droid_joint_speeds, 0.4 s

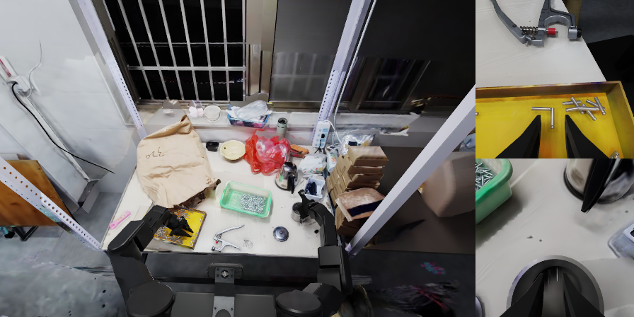R joints -35 33 14 -59 -35 38 49, 580 -328 81, 57 36 -74, 53 -85 0, 18. L joints 52 -38 -69 53 -26 -70 57, 431 240 27, -20 -77 -60, -97 25 0, 22. Camera -109 -54 1225, 67 4 -74, 5 -100 -2

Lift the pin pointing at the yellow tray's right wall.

[0.00, 0.00, 0.00, 0.00, 0.00, 0.00, 0.00, 0.80, -0.02, 0.03, 0.01, -0.02, 0.01, 0.02, -0.03, 0.78]
